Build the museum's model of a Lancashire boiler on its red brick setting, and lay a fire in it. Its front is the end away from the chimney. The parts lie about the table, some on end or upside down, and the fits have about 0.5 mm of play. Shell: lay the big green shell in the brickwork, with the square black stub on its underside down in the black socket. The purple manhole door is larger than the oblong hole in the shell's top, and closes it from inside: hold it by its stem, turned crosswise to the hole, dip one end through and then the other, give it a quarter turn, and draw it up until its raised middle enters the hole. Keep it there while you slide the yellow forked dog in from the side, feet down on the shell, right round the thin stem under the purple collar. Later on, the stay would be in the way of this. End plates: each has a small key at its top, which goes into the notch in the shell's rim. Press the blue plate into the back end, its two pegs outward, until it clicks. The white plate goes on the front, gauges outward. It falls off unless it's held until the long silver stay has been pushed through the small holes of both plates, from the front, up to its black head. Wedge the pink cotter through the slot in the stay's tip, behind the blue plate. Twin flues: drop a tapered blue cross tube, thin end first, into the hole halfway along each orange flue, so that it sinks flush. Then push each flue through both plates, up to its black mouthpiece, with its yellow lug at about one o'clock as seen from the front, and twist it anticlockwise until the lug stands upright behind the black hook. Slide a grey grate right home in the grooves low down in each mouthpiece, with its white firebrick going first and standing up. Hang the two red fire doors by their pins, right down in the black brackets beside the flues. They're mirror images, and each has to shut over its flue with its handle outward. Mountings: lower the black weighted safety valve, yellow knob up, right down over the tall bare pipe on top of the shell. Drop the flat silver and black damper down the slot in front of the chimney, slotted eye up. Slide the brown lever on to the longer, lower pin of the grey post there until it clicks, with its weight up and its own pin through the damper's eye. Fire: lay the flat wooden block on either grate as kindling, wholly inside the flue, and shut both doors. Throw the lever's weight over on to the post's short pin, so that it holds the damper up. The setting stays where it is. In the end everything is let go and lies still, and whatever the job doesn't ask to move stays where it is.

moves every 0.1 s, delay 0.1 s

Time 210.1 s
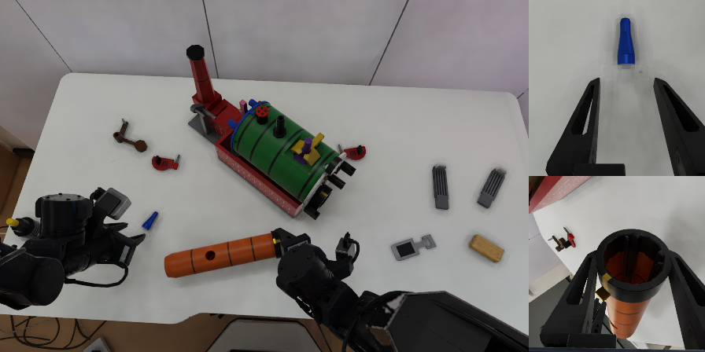C567 R510665288464569563516571431054 L436670296525585546588500452044

R497497502
R497497501
R498497501
R498497501
R499498501
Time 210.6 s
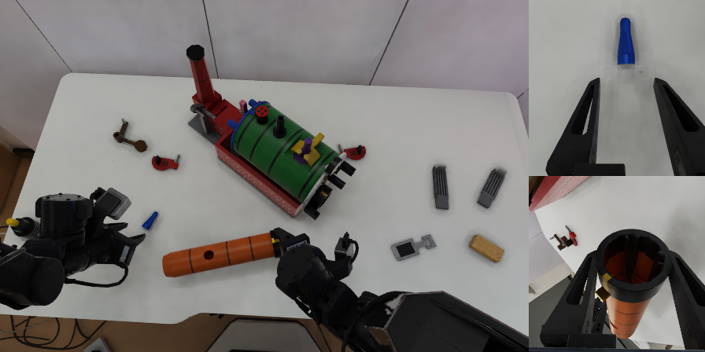C567 R509664288463568564515572432054 L436670296525585546588500452044

R499498501
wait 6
L502507503
L504514507
L505519507
L505518508
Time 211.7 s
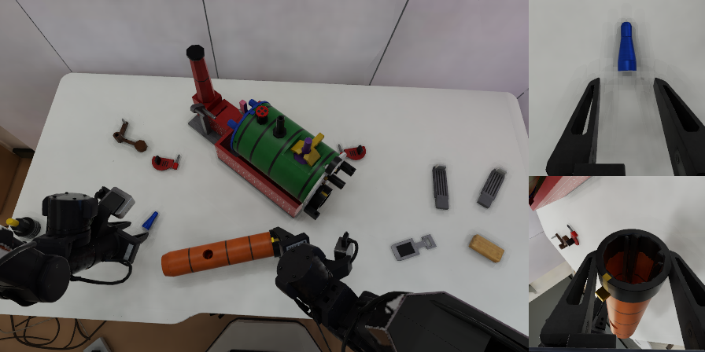C567 R509664288463568564515572432054 L437674298525585546588500452044

L504515507
L504511505
L502506503
L501502501
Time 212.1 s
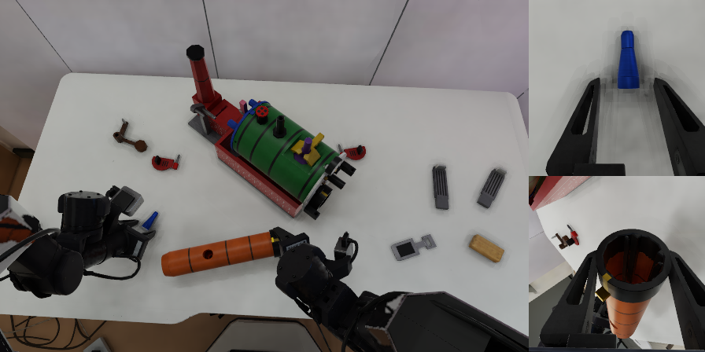C567 R509664288463568564515572432054 L438679300525585546588500452044

L500500501500499500460
L500500500500499500460
L500500500500500500471
L500500500500501500485
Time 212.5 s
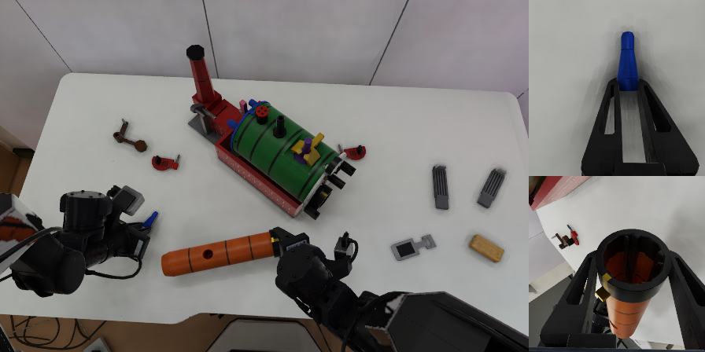C567 R509664288463568564515572432054 L439679300524585546588500453016

L500500500500500500485
L500499500501500500485
L501488500498499498490
L503476499496497496490
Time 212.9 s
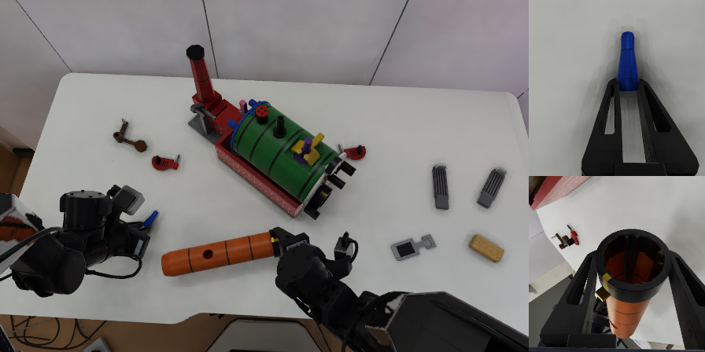C567 R509664288463568564515572432054 L439679300525586545588499453016

L505472502494493492490
L507476503492491490490
L506483501489490490490
L506485501489490490490
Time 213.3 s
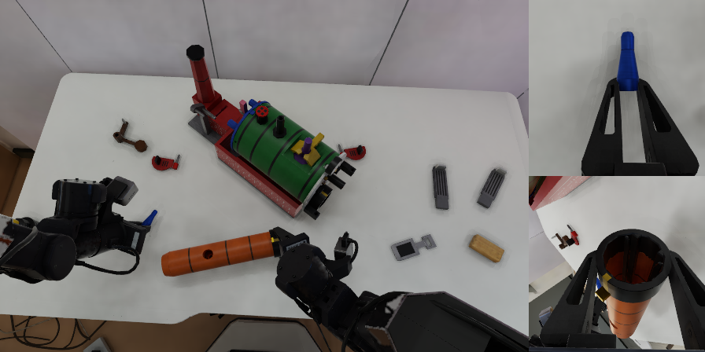C567 R509664288463568564515572432054 L441672299530588536591484463016

L506486502489490491490
L506487501488490491490
L507488500488490491490
L506488500488489491490
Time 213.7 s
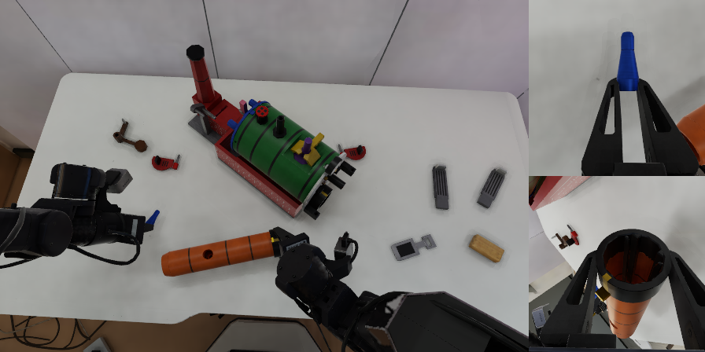C567 R509664288463568564515572432054 L444667298537590523592466481016

L507489500487489492490
L507489499486489493490
L509490498486490493490
L510490497486490493490
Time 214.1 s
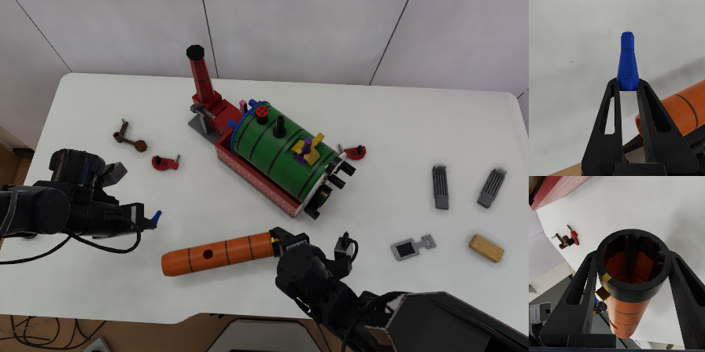C567 R509664288463568564515572432054 L447663296544589512589455504016

L511490497486491493490
L512490497486491493490
L513490496485491494490
L514490494484491495490
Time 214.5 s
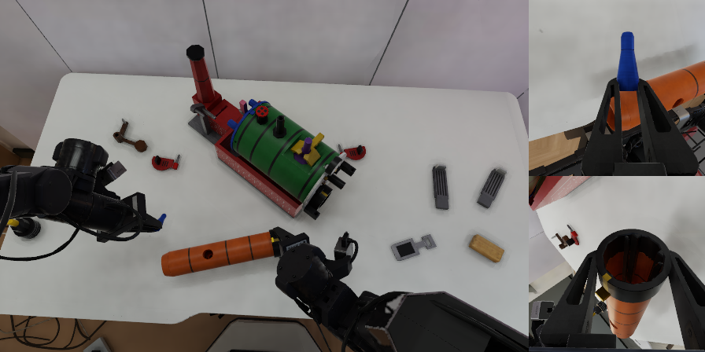C567 R509664288463568564515572432054 L451659295551586502583450525016

L515490494484492495490
L515490494484492495490
L516490493484492496490
L517489492484493496490
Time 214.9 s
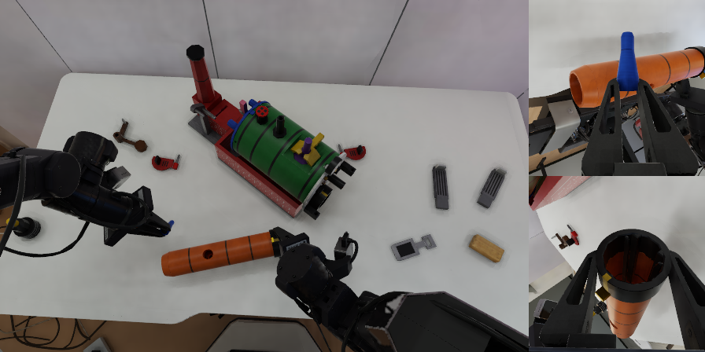C567 R509664288463568564515572432054 L457655292558581487574455550016

L519489491483494497490
L519490491482493497490
L520490491482494498490
L519490491482494499490
